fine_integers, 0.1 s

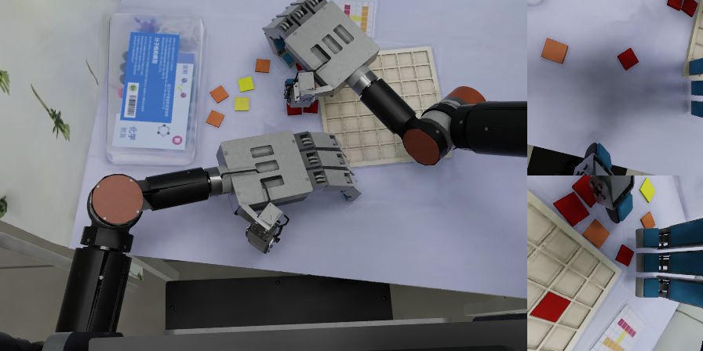R 541 -31 22, 13 6 -99, -99 -9 -13, 18, tips -101 -69 134, -90 -98 127, -65 -114 123, -39 -129 119. L 270 -2 34, -12 15 -98, 70 -69 -20, 141, tips -105 37 147, -155 201 129, -125 218 128, -93 232 128. Camera 85 36 907, 28 -1 -96, -4 -100 0
54113,-3077,2199,-22281,20203,-831,1758,-10071,-6883,13357,-9016,-9762,12650,-6513,-11411,12316,-3939,-12940,11921,26999,-240,3433,-27210,-11414,841,14094,-10483,3695,14684,-15465,20135,12942,-12493,21846,12813,-9322,23221,12801

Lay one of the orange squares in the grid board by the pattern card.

54103,-3388,1159,-22309,20212,-854,2023,-10020,-6886,13354,-8968,-9689,12592,-6469,-11337,12257,-3934,-12931,11914,27006,-254,3452,-27216,-11419,852,14187,-10485,3768,14667,-15420,20067,12985,-12461,21795,12845,-9312,23205,12809
